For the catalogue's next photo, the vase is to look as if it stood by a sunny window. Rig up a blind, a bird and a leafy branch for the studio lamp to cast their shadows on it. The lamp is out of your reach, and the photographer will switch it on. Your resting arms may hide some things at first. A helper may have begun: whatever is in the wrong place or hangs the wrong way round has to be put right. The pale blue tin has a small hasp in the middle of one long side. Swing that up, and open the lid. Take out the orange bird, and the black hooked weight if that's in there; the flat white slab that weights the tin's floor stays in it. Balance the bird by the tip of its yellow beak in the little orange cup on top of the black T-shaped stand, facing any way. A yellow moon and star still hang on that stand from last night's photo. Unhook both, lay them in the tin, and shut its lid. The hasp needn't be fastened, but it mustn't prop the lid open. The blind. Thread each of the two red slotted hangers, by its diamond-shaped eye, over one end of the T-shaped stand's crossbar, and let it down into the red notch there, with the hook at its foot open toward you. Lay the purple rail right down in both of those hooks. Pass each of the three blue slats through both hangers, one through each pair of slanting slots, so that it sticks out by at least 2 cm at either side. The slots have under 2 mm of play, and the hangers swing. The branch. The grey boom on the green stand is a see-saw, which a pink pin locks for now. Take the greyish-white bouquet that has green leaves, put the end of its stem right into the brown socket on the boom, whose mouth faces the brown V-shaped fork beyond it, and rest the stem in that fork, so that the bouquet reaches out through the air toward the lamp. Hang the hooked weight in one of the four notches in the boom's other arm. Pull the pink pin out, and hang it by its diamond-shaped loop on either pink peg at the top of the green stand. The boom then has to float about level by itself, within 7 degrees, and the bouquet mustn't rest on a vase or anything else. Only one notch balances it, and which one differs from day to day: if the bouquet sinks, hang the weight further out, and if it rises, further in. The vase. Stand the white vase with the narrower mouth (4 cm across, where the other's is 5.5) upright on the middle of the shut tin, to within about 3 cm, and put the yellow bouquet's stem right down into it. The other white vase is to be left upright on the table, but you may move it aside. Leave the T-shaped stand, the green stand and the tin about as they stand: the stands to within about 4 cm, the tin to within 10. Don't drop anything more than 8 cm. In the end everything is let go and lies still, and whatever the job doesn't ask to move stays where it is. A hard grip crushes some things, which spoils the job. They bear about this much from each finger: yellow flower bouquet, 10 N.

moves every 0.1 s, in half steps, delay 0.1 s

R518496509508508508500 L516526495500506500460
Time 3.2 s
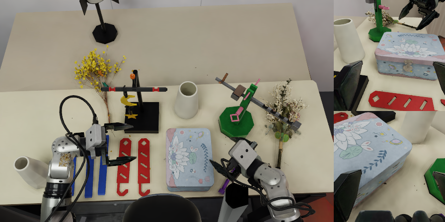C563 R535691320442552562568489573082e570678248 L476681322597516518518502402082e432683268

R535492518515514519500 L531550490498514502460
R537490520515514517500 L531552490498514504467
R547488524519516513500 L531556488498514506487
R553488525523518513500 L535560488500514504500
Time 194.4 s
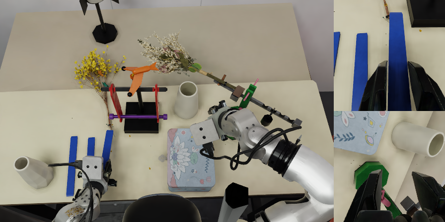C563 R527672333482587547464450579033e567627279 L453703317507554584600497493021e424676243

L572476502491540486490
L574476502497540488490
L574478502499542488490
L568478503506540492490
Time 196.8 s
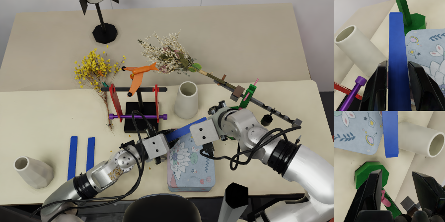C563 R527672333482587546464450579033e567627279 L505687330578530555542541419021e434677278

L515474515518508503490
L515474515518506503490
L509476512514504501490
L505476510510502499490
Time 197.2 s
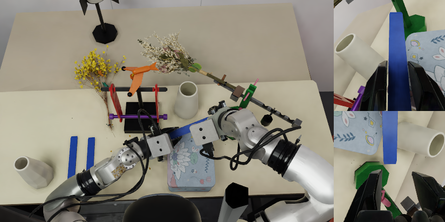C563 R527672333482587546464450579033e567627279 L507687331579529553537547420021e435677280

L502476508508500498490
L502476508508500498490
L502476508508500498490
L502474508508500496490
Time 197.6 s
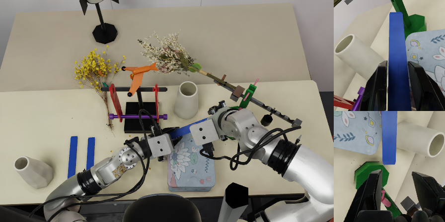C563 R527672333482587546464450579033e567627279 L507687331580529553536548420021e435677280

L502480506506500498490
L500484506
L500490504
hold
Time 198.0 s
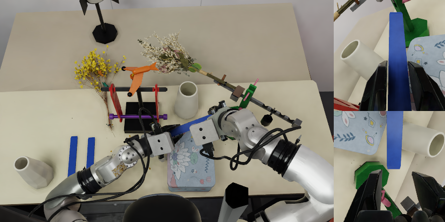C563 R527672333482587546464450579033e567627279 L508684332580527554536550421021e435676281

hold
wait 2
R498514508
R495524514
R497530516498502500500
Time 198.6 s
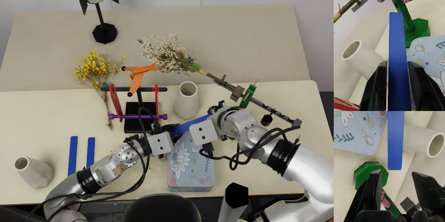C563 R527673334482587547464450579033e567627279 L508684332580527554536550421021e435676281

R499526514
R501522512
R501518510
R501516510
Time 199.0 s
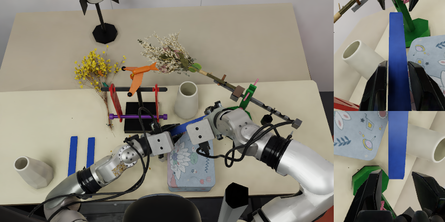C563 R526677336482587546464451579033e565628282 L508684332580527554536550421021e435676281

R501516510
R501516510
R502514508
R502508504
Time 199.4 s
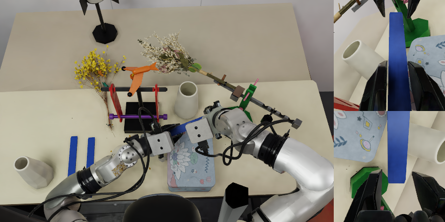C563 R525680337483587546464451579033e565629284 L508684332580527554536550421021e435676281

R502504502
hold
hold
R502504500498502502467
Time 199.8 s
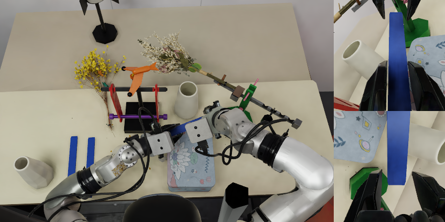C563 R525680338483587546464451579033e564629284 L508684332580527554536550421021e435676281

R502502500498500502467
R500500500498500502480
R500500500500500500480
R500500498500502500480
